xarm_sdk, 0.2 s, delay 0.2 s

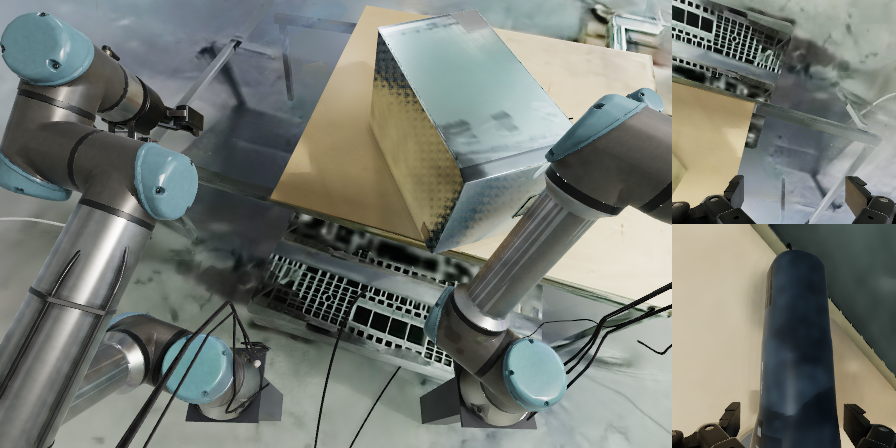R 614 -534 61, 21 31 -93, 49 79 37, 87. L 384 366 417, 48 1 -88, 0 100 1, 88. Camera -119 48 933, 51 1 -86, 2 -100 0
right.set_servo_cartesian([614.1, -533.8, 61.2, 158.0, 1.1, 147.9])
right.set_gripper_position(848)
left.set_servo_cartesian([384.0, 365.8, 417.4, 179.5, 28.9, 179.6])
left.set_gripper_position(850)

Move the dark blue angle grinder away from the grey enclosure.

right.set_servo_cartesian([615.2, -531.3, 58.3, 157.9, 0.9, 147.9])
right.set_gripper_position(850)
